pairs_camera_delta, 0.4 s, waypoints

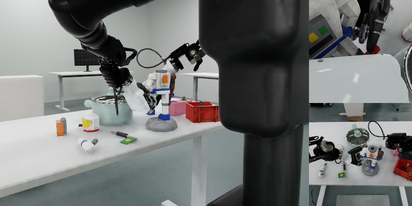R -16 5 933, -20 84 -50, -96 -6 28, 39, tips -68 129 181, -66 181 195, -65 125 142, -84 131 131, -103 137 119. L -35 -25 916, 21 -17 96, 3 98 17, 32, tips 38 112 195, 41 177 210, 45 124 155, 66 127 146, 87 134 139. Camera 254, 0 -98 -18

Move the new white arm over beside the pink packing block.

R: position x=+1 y=-10 z=+3 rotation rx=+0.0 ry=+0.1 rz=-0.1 grip=+7 thumb thumb_x=+0 thumb_y=+1 thumb_z=+0 index index_x=+0 index_y=+0 index_z=+0 | L: position x=-7 y=+2 z=-10 rotation rx=-0.1 ry=-0.6 rz=+0.3 grip=+7 thumb thumb_x=+0 thumb_y=+1 thumb_z=+0 index index_x=+0 index_y=+0 index_z=+0 middle middle_x=+0 middle_y=+0 middle_z=+0
